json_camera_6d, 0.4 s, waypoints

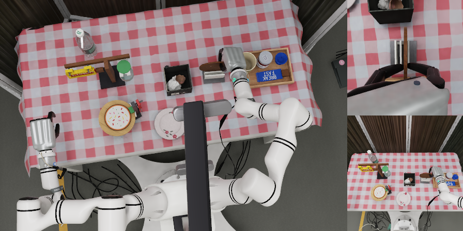R 186 -210 1740, -35 17 92, -8 -98 16, 5, tips 2 84 126, 4 115 131, -8 89 82, -26 88 79, -46 93 78. L -441 20 1618, 17 -41 90, -21 -90 -37, 26, tips -3 71 131, -1 120 138, 9 85 83, 27 86 78, 45 93 75. Camera 1814, 0 -17 -99
{"right": {"position": [0.186, -0.210, 1.740], "rotation": [-0.933, 0.016, -0.358, -0.076, -0.985, 0.155], "gripper": 0.005, "thumb": [0.002, 0.084, 0.126], "index": [0.004, 0.115, 0.131], "middle": [-0.008, 0.089, 0.082], "ring": [-0.026, 0.088, 0.079], "little": [-0.046, 0.093, 0.078]}, "left": {"position": [-0.441, 0.020, 1.618], "rotation": [-0.963, 0.120, 0.242, -0.207, -0.905, -0.372], "gripper": 0.026, "thumb": [-0.003, 0.071, 0.131], "index": [-0.001, 0.120, 0.138], "middle": [0.009, 0.085, 0.083], "ring": [0.027, 0.086, 0.078], "little": [0.045, 0.093, 0.075]}}

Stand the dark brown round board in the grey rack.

{"right": {"position": [0.187, -0.207, 1.756], "rotation": [-0.933, 0.011, -0.360, -0.073, -0.984, 0.160], "gripper": 0.000, "thumb": [0.002, 0.084, 0.126], "index": [0.004, 0.115, 0.131], "middle": [-0.008, 0.089, 0.082], "ring": [-0.026, 0.088, 0.079], "little": [-0.046, 0.093, 0.078]}, "left": {"position": [-0.441, 0.020, 1.618], "rotation": [-0.963, 0.120, 0.242, -0.206, -0.905, -0.373], "gripper": 0.030, "thumb": [-0.003, 0.071, 0.131], "index": [-0.001, 0.120, 0.138], "middle": [0.009, 0.085, 0.083], "ring": [0.027, 0.086, 0.078], "little": [0.045, 0.093, 0.075]}}
